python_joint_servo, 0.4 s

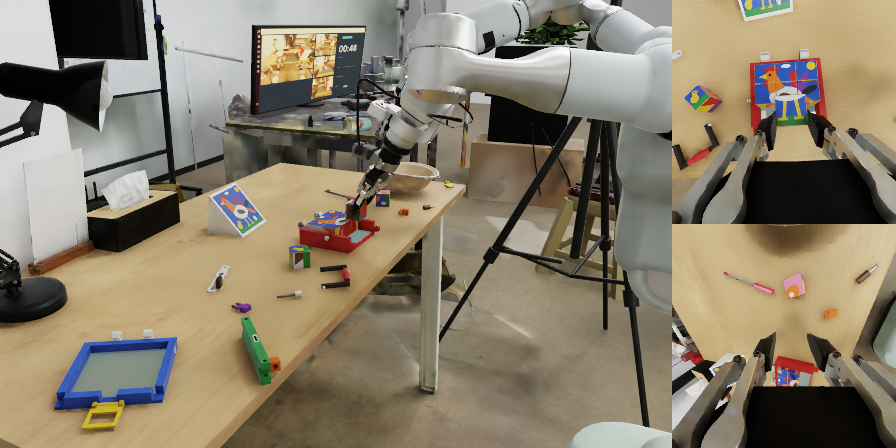R joints 62 50 -107 81 -136 24 50, 619 -259 141, 29 8 -95, -96 3 -29, 47. L joints -36 -72 77 -89 -152 11 -65, 592 -22 82, 49 -3 -87, -4 -100 1, 38. Camera 121 1120 484, 40 -86 -33, -91 -42 0
right.servo_j([1.080, 0.864, -1.866, 1.422, -2.376, 0.416, 0.879])
right.gripper.move(0.047)
left.servo_j([-0.634, -1.260, 1.347, -1.561, -2.654, 0.199, -1.138])
left.gripper.move(0.038)

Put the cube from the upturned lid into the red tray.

left.servo_j([-0.628, -1.252, 1.351, -1.569, -2.643, 0.201, -1.135])
left.gripper.move(0.027)
